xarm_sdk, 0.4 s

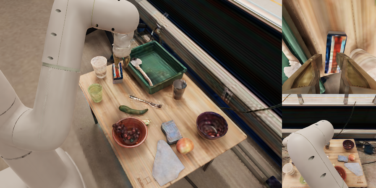R 558 263 95, -9 3 -99, -94 32 10, 43. Camera 168 -568 917, 35 55 -76, 85 -53 0
arm.set_servo_cartesian([558.0, 263.5, 94.7, 174.2, 0.1, -108.6])
arm.set_gripper_position(232)

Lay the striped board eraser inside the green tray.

arm.set_servo_cartesian([536.6, 272.9, 76.6, 175.4, -0.1, -112.4])
arm.set_gripper_position(233)
